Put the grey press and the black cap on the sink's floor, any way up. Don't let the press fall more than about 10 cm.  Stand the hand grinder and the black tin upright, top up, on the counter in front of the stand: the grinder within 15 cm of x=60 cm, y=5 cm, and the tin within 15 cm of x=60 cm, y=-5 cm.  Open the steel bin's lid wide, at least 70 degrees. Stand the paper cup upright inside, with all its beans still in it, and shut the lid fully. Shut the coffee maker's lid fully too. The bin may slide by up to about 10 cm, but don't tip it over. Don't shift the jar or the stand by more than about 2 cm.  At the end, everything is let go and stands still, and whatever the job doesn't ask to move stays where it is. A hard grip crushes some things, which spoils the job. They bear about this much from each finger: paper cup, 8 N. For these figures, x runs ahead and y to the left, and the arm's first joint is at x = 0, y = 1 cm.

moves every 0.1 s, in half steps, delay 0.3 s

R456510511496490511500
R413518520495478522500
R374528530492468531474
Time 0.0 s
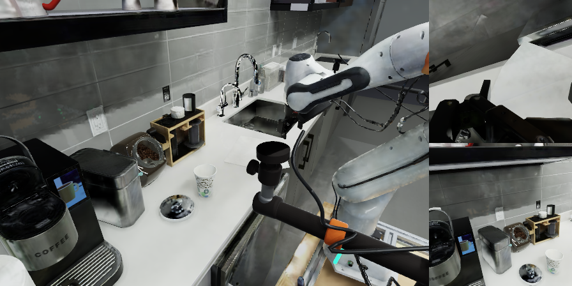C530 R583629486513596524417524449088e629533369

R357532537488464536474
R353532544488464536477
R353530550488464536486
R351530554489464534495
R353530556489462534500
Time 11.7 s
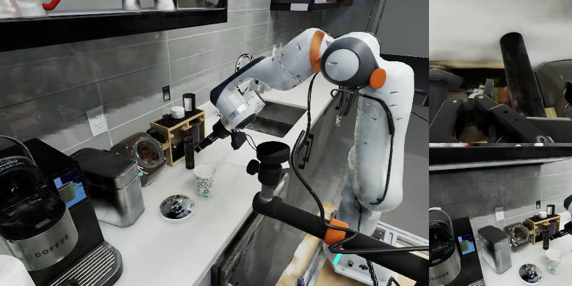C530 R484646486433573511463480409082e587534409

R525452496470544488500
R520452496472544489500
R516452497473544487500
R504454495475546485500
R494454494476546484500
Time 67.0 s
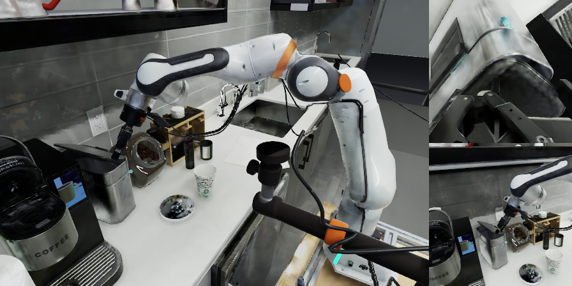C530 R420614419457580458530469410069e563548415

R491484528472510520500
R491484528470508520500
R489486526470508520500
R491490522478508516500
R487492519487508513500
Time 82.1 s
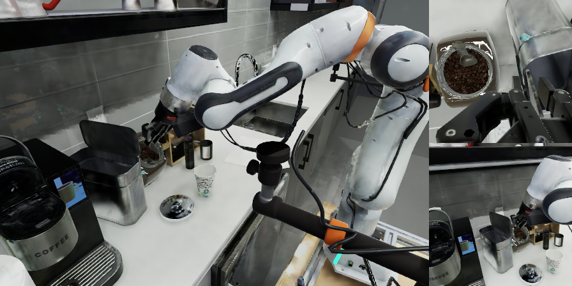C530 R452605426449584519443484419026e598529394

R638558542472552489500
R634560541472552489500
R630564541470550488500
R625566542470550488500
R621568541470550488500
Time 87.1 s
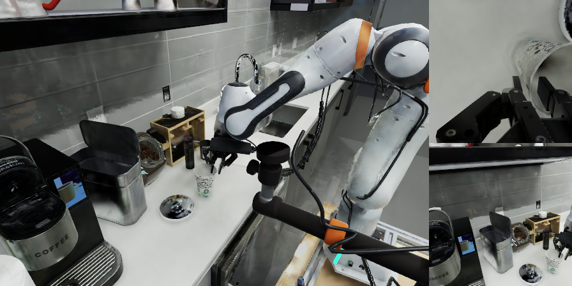C530 R502649447479598499402479492026e605528396

R502504488
R502504488
R502502488
R501502490497500501481
R500500494497500501481
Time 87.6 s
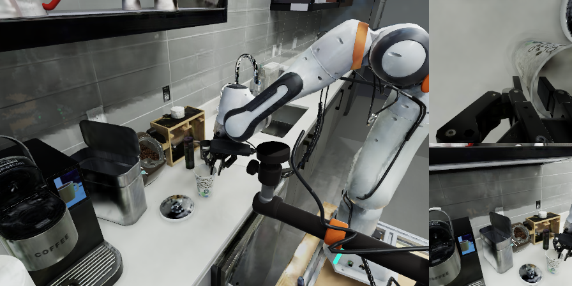C530 R501650447480598499402480492026e604528397

R501498496497500501484
R501496498499500502493
hold
hold
R502496501
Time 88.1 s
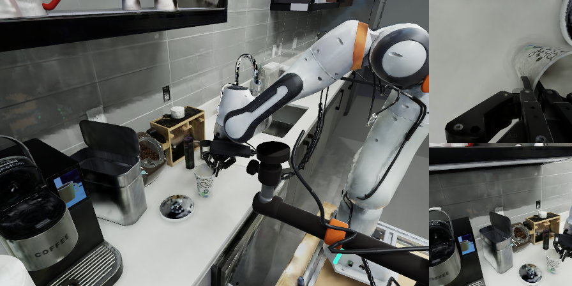C530 R501651445479598498402479493007e604528396

R502496501
R502498501
hold
hold
hold
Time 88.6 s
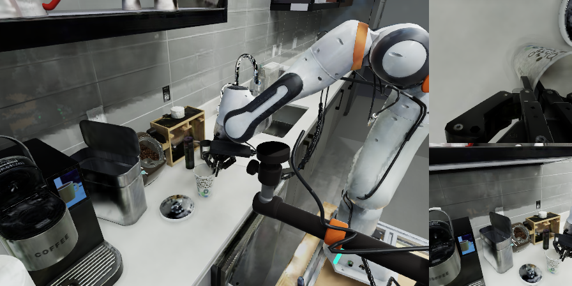C530 R501651445479598498403479492007e604528396

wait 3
R489492501497500514500
R479484499497500528500
R473450497497500535500
R475420498499500535500
R475384492499500529500
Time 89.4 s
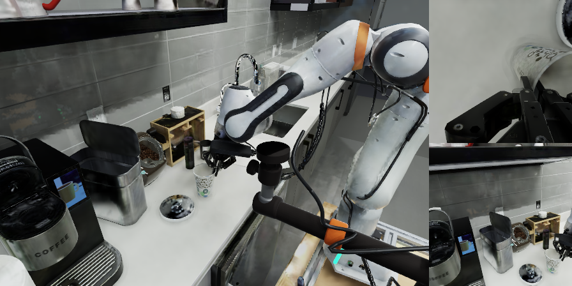C530 R500650445475597498404475492007e605528396

R476360484500502525500
R465358459499510516500
R454366434496518511500
R437386410496528505500
R428404400496534501500
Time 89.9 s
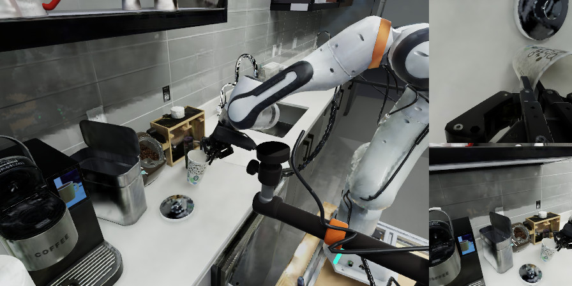C530 R494635445456590499411456493007e613528392

R432428412497534497500
R440442427497534495500
R445450444498532493500
R462466468498524493500
R462464468498524493500
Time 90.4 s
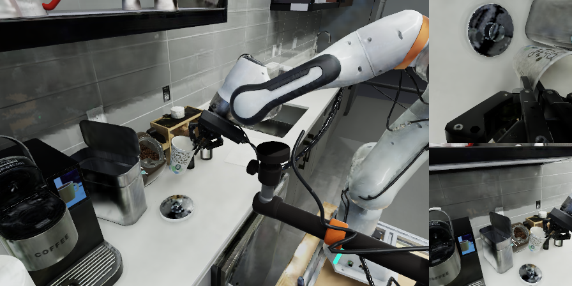C530 R483615428449586505415449507007e620529383

R459462465498526493500
R450454454498530493500
R458464463498522493500
R454462461498524493500
R451460463498526493500
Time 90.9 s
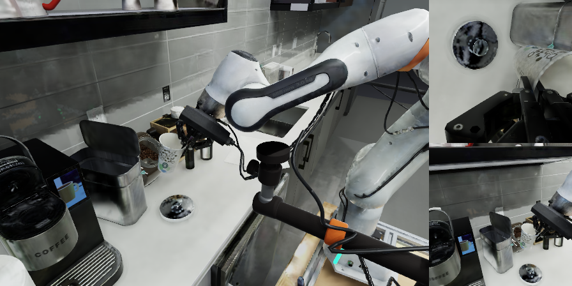C530 R476608419449586511416448518007e619529378

R446458459497528495500
R451466465497524495500
R453470470497522495500
R456474479497520495500
R460474482497518495500
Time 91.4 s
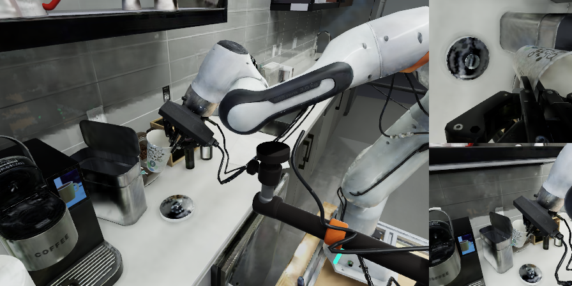C530 R469600408451585518420448529007e615530374

R463476485497516495500
R465478491497516495500
R470482494497514495500
R472484497497512495500
R473484497499512496500
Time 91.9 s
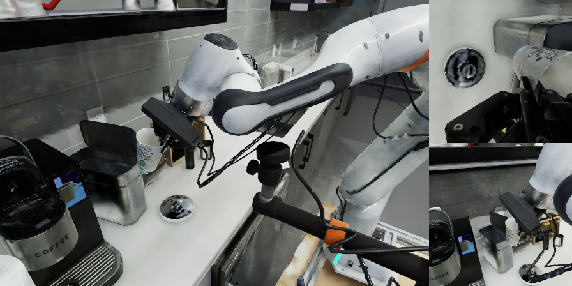C530 R464596402453586521422448536007e612530373

R475484498499512497500
R476484496499512497500
R479486499497510497500
R484488505497510495500
R484490509499508496500
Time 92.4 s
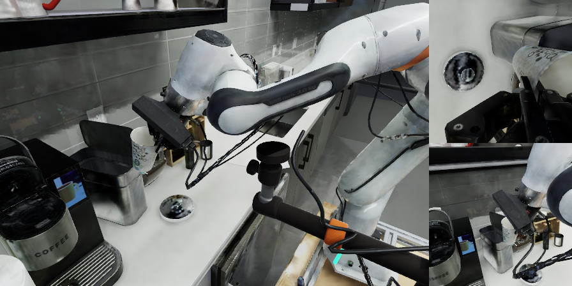C530 R461594399454586523424448539007e610530373

R485492512499508496500
R486492510499508497500
R488492511499508497500
R487492508499506497500
R490496505
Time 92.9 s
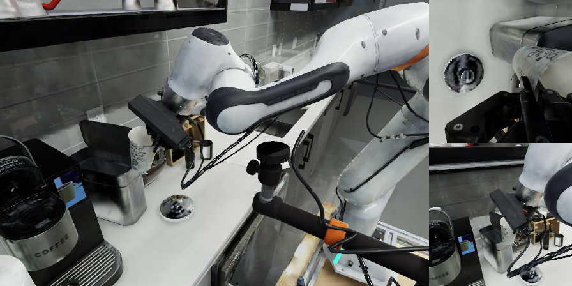C530 R460593398454586524424449540007e608530374

R493498502
hold
hold
R503500497
R505500497
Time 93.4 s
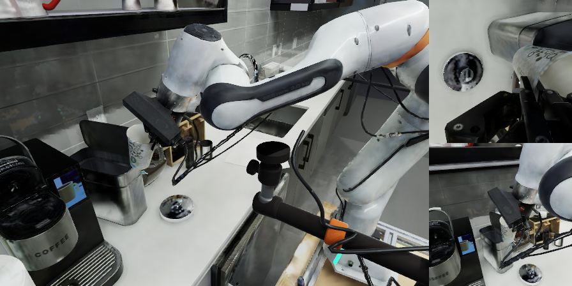C530 R458592400456586525425450543007e606530376

R504500499
R506500502
R506500502
R506500502
R506500502
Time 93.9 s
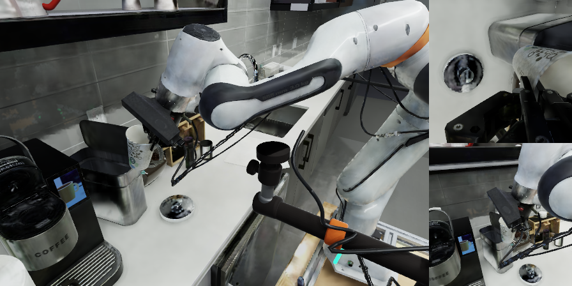C530 R458593399456587524425450543007e605530377

R477500513
R449500525
R446500524
R422502525496496501500
R407502526493496502500
R418502519491496501500
R412504517489496501500
R415504516489496501500
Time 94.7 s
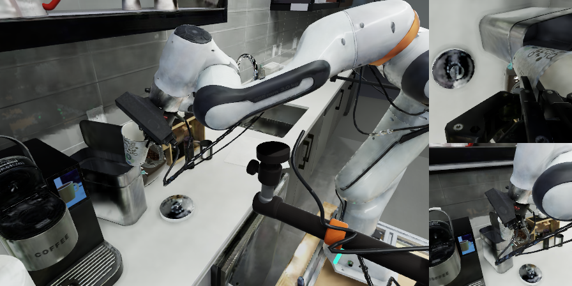C530 R453592404456585529425448541007e600530381

R417502515491496501500
R435504506489496501500
R442506502489496501500
R449506496492496499500
R451506494494496500500
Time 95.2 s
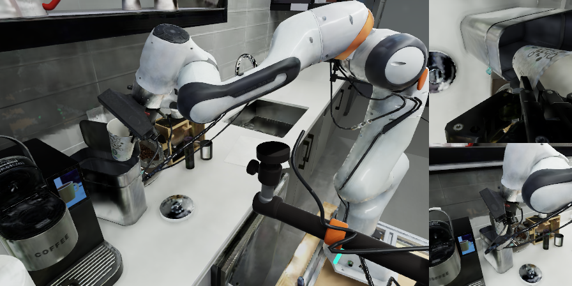C530 R441592410455585529425447540007e590531395

R456506492494496500500
R460508495492498499500
R463510496494498500500
R465510499494498500500
R465510497494498498500
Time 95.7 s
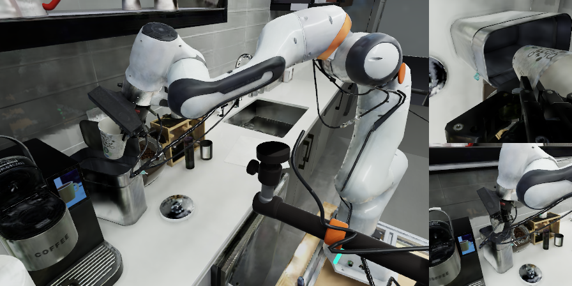C530 R434592411455585527425447540007e583534403

R470510496
R475510494
R480510491
R482512492
R484510491
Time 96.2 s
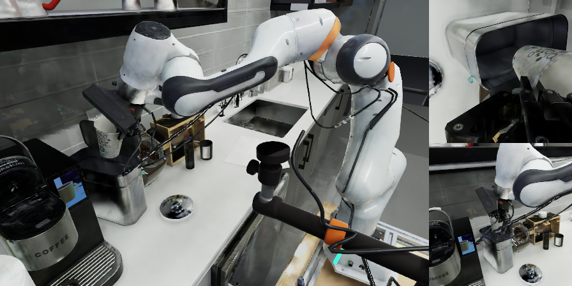C530 R431591413455585527425447541007e580536406

R488510492
R491508495
R496504499
hold
hold
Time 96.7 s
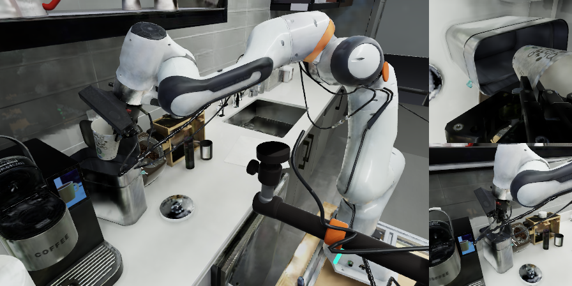C530 R429593412455586525425449541007e578537408

R502496501
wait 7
R491522508
R479544512499502497500
R467566516497504497500
R457582515494504494500
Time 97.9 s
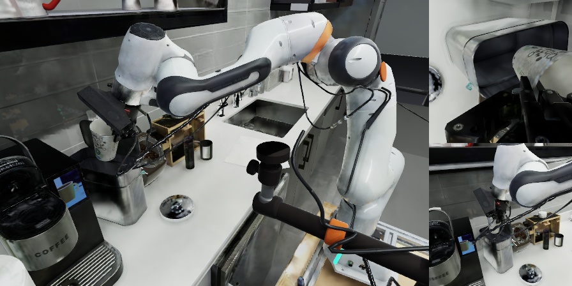C530 R428593412455586524425449541007e577538408

R449586515493504496500
R444586515491504495500
R443582513491504495500
R443580513491504495500
R446576511491504495500
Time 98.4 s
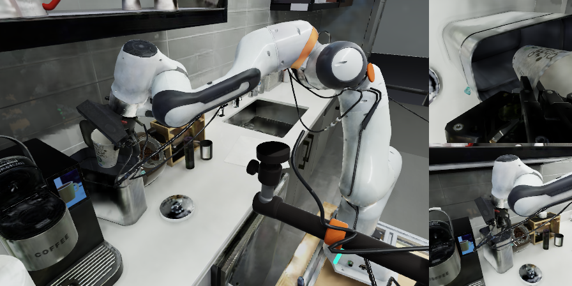C530 R425604416458587526424451543007e571542412

R448572510490504492500
R452570511490502492500
R454566510489500490500
R459566509491500491500
R461564508491498491500
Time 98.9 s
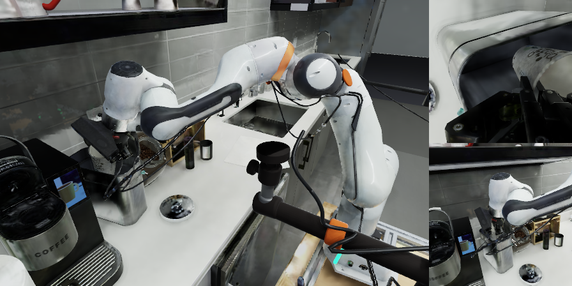C530 R418616419462589525423455546007e562549416

R466564506492496493500
R472564503494496494500
R478562503493494496500
R482562503495494496500
R485560501495494496500
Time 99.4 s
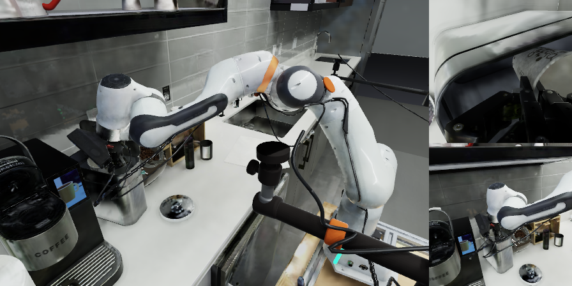C530 R413627421468592522422461550007e554558417

R485560501495494496500
R484556499496494499500
R482552498496494501500
R482544498496494501500
R480530497497494503500
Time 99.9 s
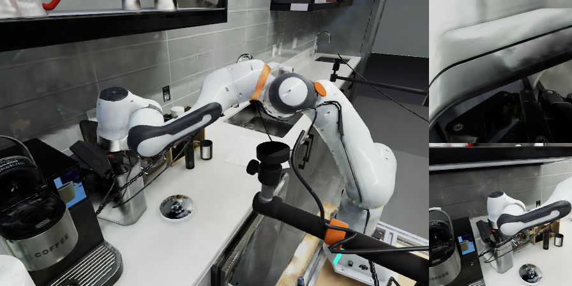C530 R413639422472594519421466551007e550563419

R480524497497494503500
R480522497496494505500
R480524496496494505500
R480528497497494503500
R482530498497494503500
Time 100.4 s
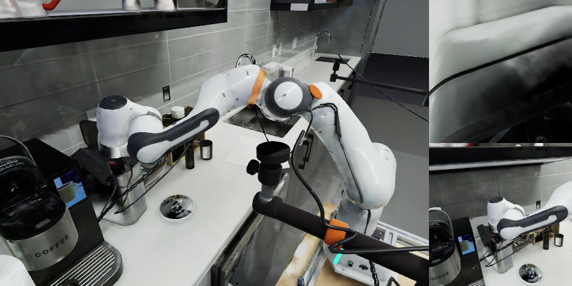C530 R413645422475595519420468551007e548566419

R480526496497494503500
R480520496496494505500
R480512496496494505500
R482508496496494505500
R482508496496494505500
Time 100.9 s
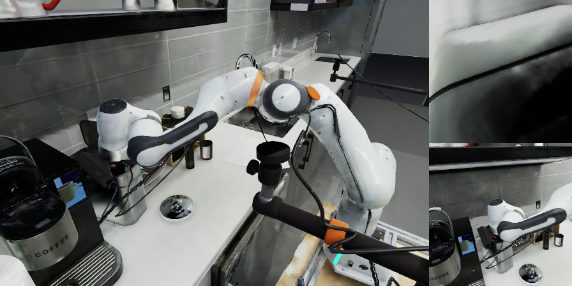C530 R413648423476595519420469551007e547568419

R482508496496494505500
R484508497497496503500
R490508499497498503517
R494504498497498501517
R499500497499500502515
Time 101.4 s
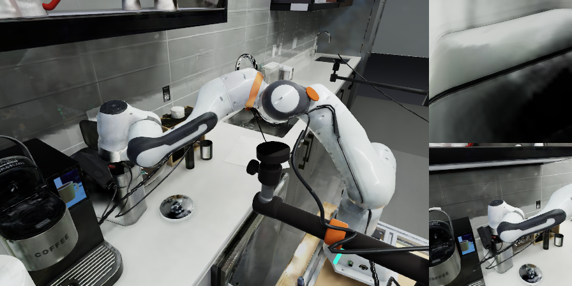C530 R412649422474595518419469550007e547568419

R501498496500500500506
R503498497
R504498499
R504498499
R504498501
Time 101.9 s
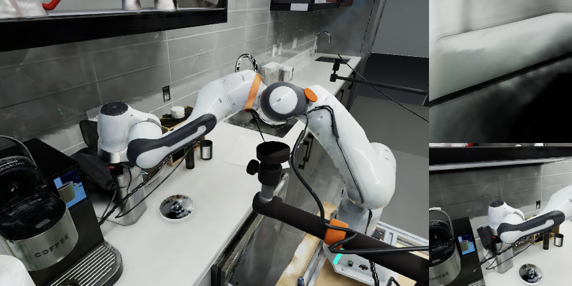C530 R410650422472595517419468549024e546569420

R504498501
R504498499
R504498499
R504498499
R504498499
R504498499
R504498499
R504498499
R504498499
R504498499
hold
R504500499
R504502499
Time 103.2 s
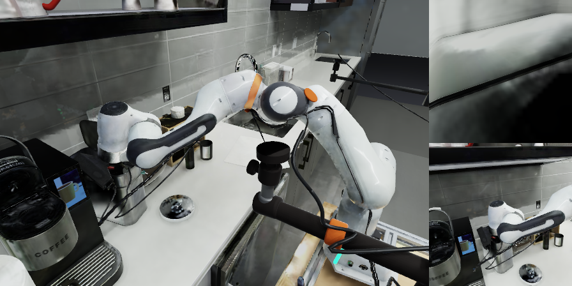C530 R410650422472595517419468549024e546569419

R504502499
R504502501
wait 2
R503476499
R503452497
R503424497
R504406495501500503500
R507392492504498506500
R510386489506496508500
